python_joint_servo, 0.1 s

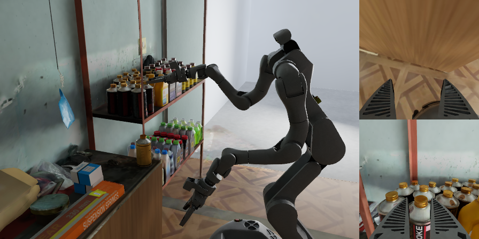R joints -36 -16 20 -118 10 -58 16, 738 -408 211, 98 -1 -22, -1 -100 0, 55. L joints 67 -1 1 -103 0 55 0, 447 216 -323, 51 -2 -86, -1 -100 2, 119. Base. Camera 282 1613 706, 12 -93 -34, -99 -13 0
right.servo_j([-0.620, -0.286, 0.348, -2.059, 0.172, -1.021, 0.282])
right.gripper.move(0.055)
left.servo_j([1.177, -0.013, 0.010, -1.797, 0.002, 0.956, -0.002])
left.gripper.move(0.119)
base.move(0.000, 0.000, 0.000)

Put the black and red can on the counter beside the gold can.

right.servo_j([-0.606, -0.285, 0.334, -2.022, 0.166, -0.995, 0.278])
right.gripper.move(0.056)
base.move(0.000, 0.000, -0.001)
